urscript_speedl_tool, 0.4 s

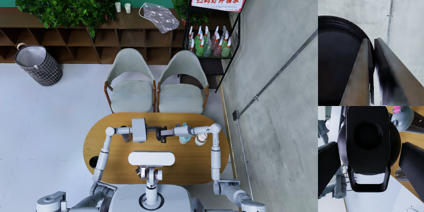R 46 1140 390, -89 45 6, 46 87 17, 70. L 2 1163 435, 98 15 12, -13 10 99, 4. Camera 1526, 0 89 46, 100 0 0

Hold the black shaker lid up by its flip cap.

speedl(in_tool([-0.001, -0.002, 0.000, 0.00, 0.00, 0.00]), a=5) # right
rq_move(255) # right
speedl(in_tool([0.000, 0.000, 0.000, 0.00, 0.00, 0.01]), a=5) # left
rq_move(255) # left
